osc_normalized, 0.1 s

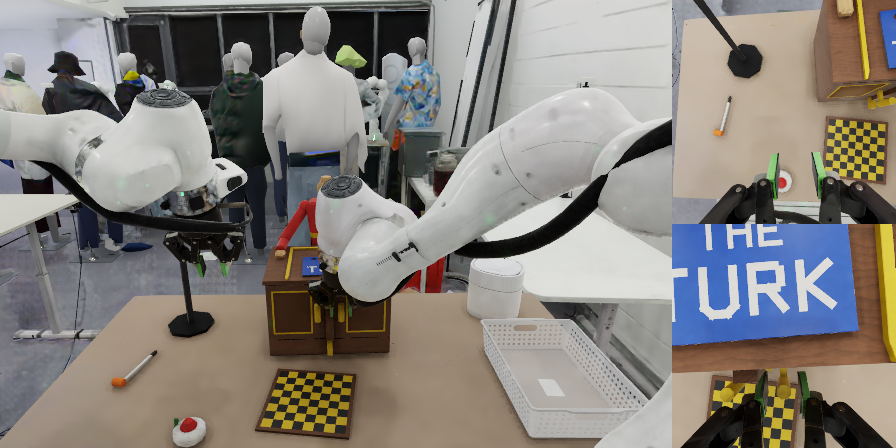R 508 -28 142, 41 0 -91, 2 -100 0, 34. L 418 211 284, 41 2 -91, 4 -100 0, 35. Camera -309 -22 623, 94 0 -33, 0 -100 -1

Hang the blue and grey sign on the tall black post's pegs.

[-0.024, -0.001, 0.075, 0.002, -0.003, 0.001, 0.18, 0.000, 0.000, 0.000, 0.000, 0.000, 0.000, 0.17]
